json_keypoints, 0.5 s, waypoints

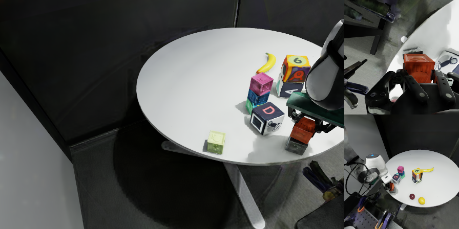R 391 24 93, -1 -1 -100, 93 38 -1, 49. Camera 142 544 655, 66 -24 -71, -43 -90 -9
{"arm": {"points": [392.1, 24.2, 213.2, 359.7, 10.5, 93.5, 423.1, 36.6, 93.0]}}

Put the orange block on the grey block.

{"arm": {"points": [394.2, 24.0, 211.1, 380.6, 18.5, 91.2, 406.4, 29.0, 91.0]}}
